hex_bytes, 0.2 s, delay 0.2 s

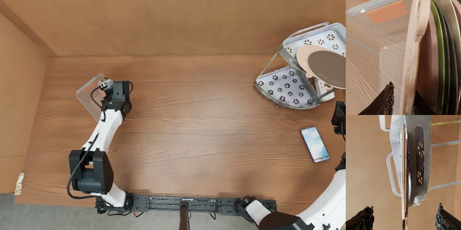R 493 576 203, 6 24 97, -13 96 -24, 57. L -352 819 312, -62 66 41, 74 33 59, 15. Camera 945, -6 96 27, 100 6 0

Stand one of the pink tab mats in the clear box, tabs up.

8057EA8AF8188007E860289C7DB7417E983E7C7DD1
